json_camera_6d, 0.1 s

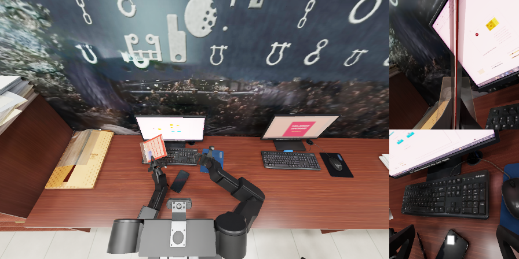R 40 190 1086, -44 -15 88, 83 29 47, 89. L -297 197 1122, -38 -88 27, 58 -1 82, 4. Camera 1173, 2 -62 -78
{"right": {"position": [0.040, 0.190, 1.086], "rotation": [0.329, -0.944, 0.004, 0.834, 0.292, 0.469], "gripper": 0.089}, "left": {"position": [-0.297, 0.197, 1.122], "rotation": [0.720, -0.467, -0.513, 0.578, -0.007, 0.816], "gripper": 0.004}}

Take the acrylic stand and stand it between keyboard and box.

{"right": {"position": [0.048, 0.193, 1.104], "rotation": [0.288, -0.958, -0.004, 0.869, 0.260, 0.421], "gripper": 0.090}, "left": {"position": [-0.331, 0.194, 1.132], "rotation": [0.684, -0.510, -0.522, 0.563, -0.087, 0.822], "gripper": 0.000}}
